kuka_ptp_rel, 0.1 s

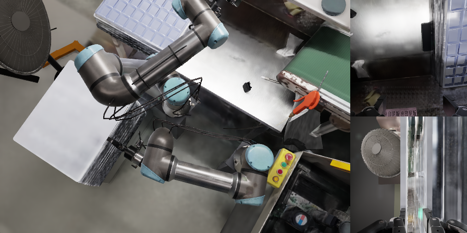R joints 205 0 84 -261 -107 -91, -362 401 -124, -15 99 -6, 4 -5 -100, 30. L joints 73 -126 111 -104 -81 -16, 382 292 437, 49 1 -87, -1 100 1, 88. Camera -326 -33 1478, 18 15 -97, 64 -77 0

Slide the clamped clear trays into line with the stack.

R: PTP_REL {A1 -0.05, A2 0.08, A3 -0.21, A4 0.12, A5 0.05, A6 0.00}
R: GRIP(30.1)
